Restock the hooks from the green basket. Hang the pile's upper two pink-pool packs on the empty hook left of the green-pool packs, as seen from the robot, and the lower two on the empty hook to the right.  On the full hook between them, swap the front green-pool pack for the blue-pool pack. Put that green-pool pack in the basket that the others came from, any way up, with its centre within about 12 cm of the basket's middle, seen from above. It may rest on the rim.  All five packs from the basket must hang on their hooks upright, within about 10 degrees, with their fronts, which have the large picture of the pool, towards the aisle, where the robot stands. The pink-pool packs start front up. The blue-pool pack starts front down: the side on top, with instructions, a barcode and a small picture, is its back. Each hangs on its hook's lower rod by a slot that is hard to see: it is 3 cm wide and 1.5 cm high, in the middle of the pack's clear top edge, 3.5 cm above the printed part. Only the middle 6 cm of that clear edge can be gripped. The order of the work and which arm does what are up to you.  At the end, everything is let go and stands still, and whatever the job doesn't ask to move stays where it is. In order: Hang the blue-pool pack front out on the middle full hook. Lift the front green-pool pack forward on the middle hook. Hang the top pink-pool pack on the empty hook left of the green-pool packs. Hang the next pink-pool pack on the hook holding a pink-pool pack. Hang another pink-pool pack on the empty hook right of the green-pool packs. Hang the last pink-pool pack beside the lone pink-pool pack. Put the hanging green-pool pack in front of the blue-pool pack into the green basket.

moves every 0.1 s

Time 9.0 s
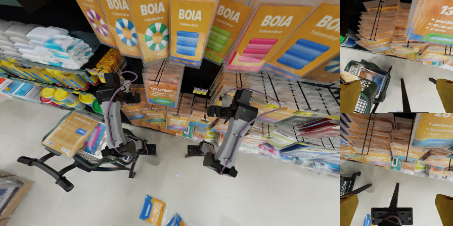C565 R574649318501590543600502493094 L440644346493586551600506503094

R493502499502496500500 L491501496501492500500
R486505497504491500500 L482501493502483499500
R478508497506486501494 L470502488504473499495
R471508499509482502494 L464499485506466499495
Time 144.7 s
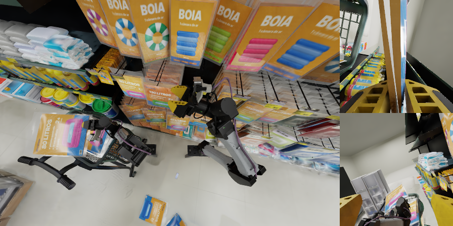C565 R500586307407473525514537592084 L363656306400501503498404471015

L500503502
L500503501
L500503500
L500503500
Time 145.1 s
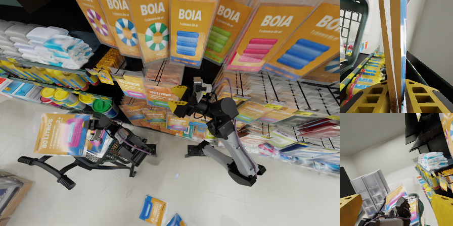C565 R500586307407473525514537592084 L363656307400502505497404471015

hold
hold
hold
L510489504503505506490
L521476509506510511490
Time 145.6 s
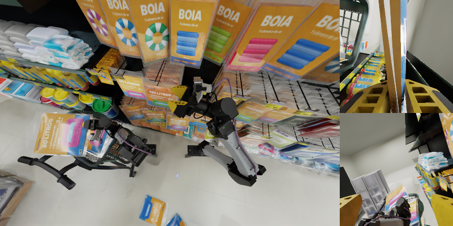C565 R500586307407473525514537592084 L364655307400501506497404471015

L534460515509516518490
L542448520512521523490
L549440523514525527490
L553437524514527528490
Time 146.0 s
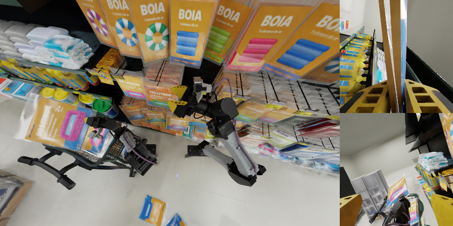C565 R500586307407473525514537592084 L376641312405479523510409459015

L558436523514529529490
L562435523514530530490
L566436521513531530490
L570437520513532531490
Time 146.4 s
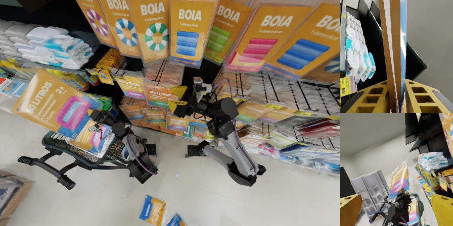C565 R500586307407473525514537592084 L394622318423451542519421442015

L574437517512533531490
L577434513513533532490
L581433508513534534490
L585434502513534535490
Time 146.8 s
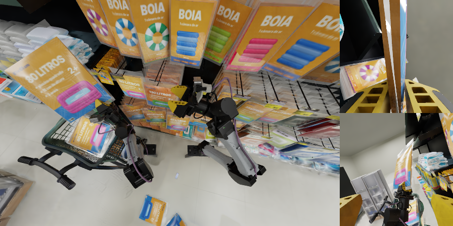C565 R500586307407473525514537592084 L414605322455428553517434426015

L587440499511534536490
L588447498509533535490
L587457498506533536490
L585465498504532535490
